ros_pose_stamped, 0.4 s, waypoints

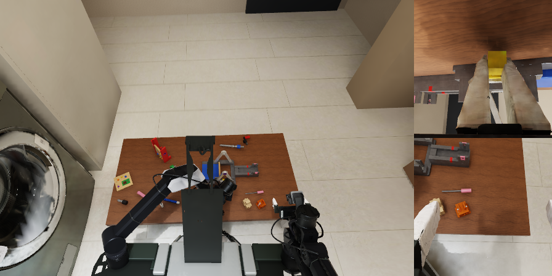R 144 -332 553, 86 -1 -52, 5 -99 10, 101. L 274 -84 308, 47 -12 -88, 25 97 0, 16. Camera -175 -26 1455, 57 1 -82, 0 -100 -2
right_pose: {position: {x: 0.1435, y: -0.3323, z: 0.5526}, orientation: {x: 0.869, y: 0.043, z: 0.491, w: 0.031}}
right_gripper: {position: 0.1010}
left_pose: {position: {x: 0.2740, y: -0.0841, z: 0.3080}, orientation: {x: 0.125, y: 0.961, z: -0.030, w: 0.247}}
left_gripper: {position: 0.0156}

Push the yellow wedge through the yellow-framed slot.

left_pose: {position: {x: 0.2759, y: -0.0798, z: 0.3081}, orientation: {x: 0.124, y: 0.960, z: -0.031, w: 0.248}}
left_gripper: {position: 0.0000}
